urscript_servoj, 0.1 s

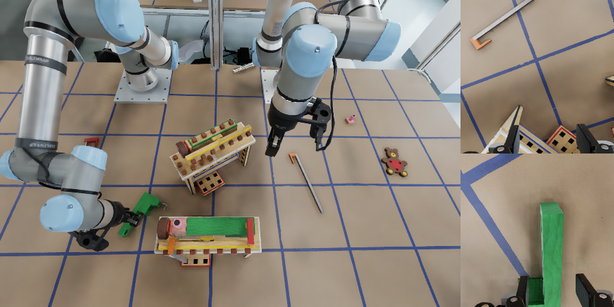R joints 85 -49 76 -104 -85 19, 673 -280 36, -24 10 -97, -41 -91 0, 50. L joints -97 -99 -88 -82 90 -78, 540 172 289, -1 0 -100, 94 -33 -1, 59. Camera 869 24 809, -50 5 -87, 2 100 4
servoj([1.4751, -0.8502, 1.3264, -1.8114, -1.4875, 0.3250]) # right
rq_move(109) # right
servoj([-1.6981, -1.7284, -1.5349, -1.4372, 1.5721, -1.3539]) # left
rq_move(83) # left

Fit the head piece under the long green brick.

servoj([1.4761, -0.8445, 1.3360, -1.8213, -1.4872, 0.3256]) # right
rq_move(85) # left
